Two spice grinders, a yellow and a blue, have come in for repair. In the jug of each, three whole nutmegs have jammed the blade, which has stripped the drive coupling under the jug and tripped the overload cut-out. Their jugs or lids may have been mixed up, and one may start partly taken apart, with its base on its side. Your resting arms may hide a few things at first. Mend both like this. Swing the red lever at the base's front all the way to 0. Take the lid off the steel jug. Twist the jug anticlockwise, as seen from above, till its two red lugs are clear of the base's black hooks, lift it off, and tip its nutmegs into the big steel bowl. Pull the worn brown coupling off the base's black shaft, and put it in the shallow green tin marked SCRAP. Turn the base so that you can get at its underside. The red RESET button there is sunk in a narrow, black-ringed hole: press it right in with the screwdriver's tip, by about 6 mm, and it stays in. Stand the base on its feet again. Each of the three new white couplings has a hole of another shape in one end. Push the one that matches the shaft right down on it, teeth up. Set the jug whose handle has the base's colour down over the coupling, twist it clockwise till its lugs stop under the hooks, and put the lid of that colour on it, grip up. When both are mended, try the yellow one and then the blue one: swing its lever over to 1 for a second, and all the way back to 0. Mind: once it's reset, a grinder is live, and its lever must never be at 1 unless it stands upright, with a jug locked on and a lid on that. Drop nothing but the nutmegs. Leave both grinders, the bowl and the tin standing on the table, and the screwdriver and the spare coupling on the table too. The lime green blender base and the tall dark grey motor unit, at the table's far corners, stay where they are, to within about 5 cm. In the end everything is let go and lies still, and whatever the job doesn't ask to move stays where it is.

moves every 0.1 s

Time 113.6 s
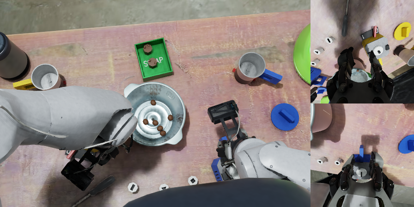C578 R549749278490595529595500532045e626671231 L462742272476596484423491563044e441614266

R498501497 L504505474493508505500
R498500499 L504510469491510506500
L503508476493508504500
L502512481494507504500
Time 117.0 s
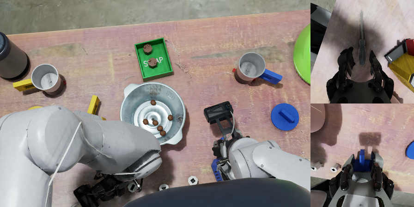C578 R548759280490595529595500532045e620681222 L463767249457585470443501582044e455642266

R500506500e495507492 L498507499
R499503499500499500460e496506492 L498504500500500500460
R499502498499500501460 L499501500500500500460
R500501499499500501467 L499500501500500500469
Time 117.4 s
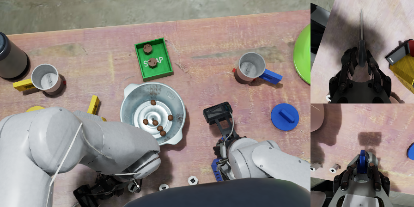C578 R548760280489595528594501533014e619683220 L462768249457585469443501582025e455643266

R500500500500500500486 L500500501500500500476
R500500500500500500487 L500500501501500500476
R500500500500500500487 L499500500501500500476
hold
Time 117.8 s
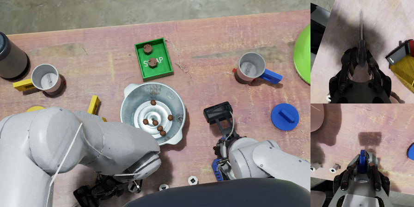C578 R548760280489595528594501533014e619682220 L462769249457585470443501582025e455642266

hold
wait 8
R500487500501500501490 L501486502
R500473500502501502490 L501473503501499499490
R500467504507502506490 L506469511504494494490
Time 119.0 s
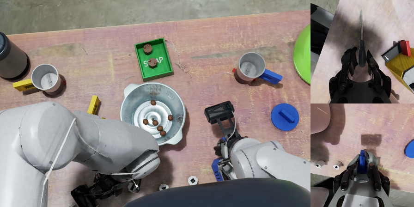C578 R547754280486594531595503532014e621681219 L462762250458586471442500582025e452637267

R499471507511502510490 L509472516507489490490
R501475504513503513490e515488465 L510474521509487489490
R501476502513503513490e513488462 L511474521509487489490
R501478501512503514490 L512474521509486488490
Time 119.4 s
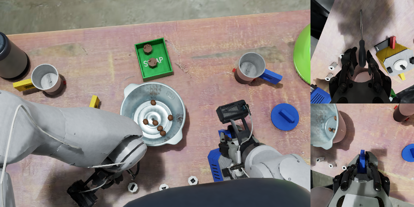C578 R545743283470583548594516530014e627676208 L465752258476594477428499570025e439625267

R500478501513503514490 L512474521509486488490
R502477502513503513490 L511475521508486487490
R500478501512502514490 L512475521507486487490
R500477503512502514490 L511474521507486487490
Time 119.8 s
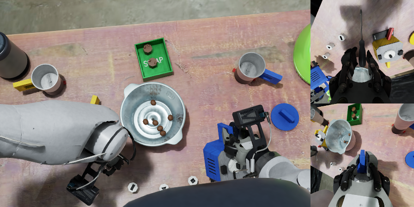C578 R544733285456564563590531531014e631670199 L469743267497599486416505554025e425617262

R500477503512502514490 L512474521507486487490
R499477503512501515490 L511474521506486487490
R500478503512501515490 L511474522505486486490
R501479503512501514490 L511474522504486485490
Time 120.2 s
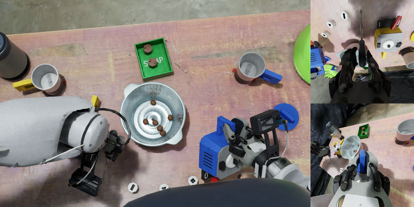C578 R543723287444541572581545537014e632666193 L473733276517598496409517537025e412614255

R500478504512501515490 L511475522504486486490
R499477505512501516490 L511475522503486486490
R499477505511500516490 L512474522503487485490
R499476505512500516490 L511474523503487484490
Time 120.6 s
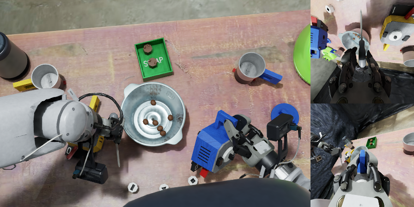C578 R542713288437514577569556546014e630668189 L477723285536593506408534521025e402614247

R499476506512500516490e487515492 L511474522502487484490
R498475507512499516490e485518494 L511474521501487484490
R499474507512498516490 L511475521500488484490
R499474508512498516490 L510475521499488484490
